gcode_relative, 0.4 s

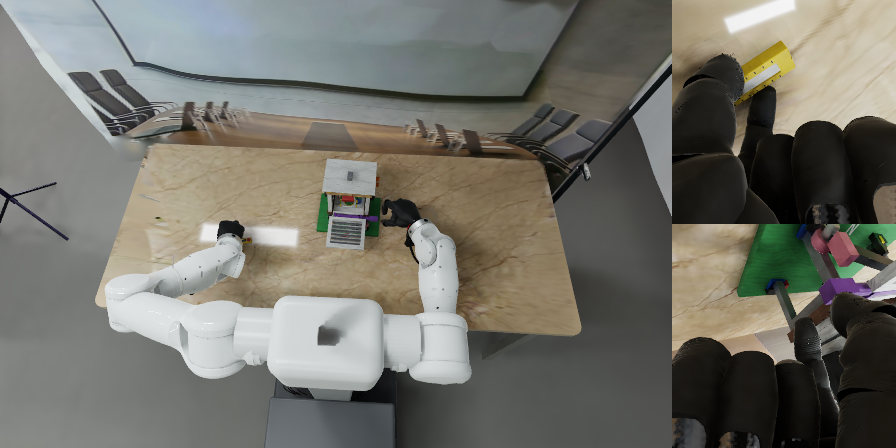R 497 -149 123, 9 86 -50, -99 12 2, 20, tips 10 -130 186, 12 -161 187, -3 -130 114, 11 -124 105, 25 -126 96. L 439 365 7, 2 -1 -100, 93 37 2, 16, tips -9 143 198, -11 157 185, -25 138 99, -4 131 97, 12 130 94. Camera -166 -34 1308, 47 3 -88, 5 -100 -1

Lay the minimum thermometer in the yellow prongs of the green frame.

T1 G91 G1 X0.0 Y0.0 Z0.0 A0.0 B0.0 C0.0 S22.8
T2 G91 G1 X-1.2 Y3.0 Z-0.3 A0.0 B0.0 C0.0 S22.0
T2 M100 (thumb) -2.7 -2.0 1.2
T2 M100 (index) -1.3 2.6 1.4
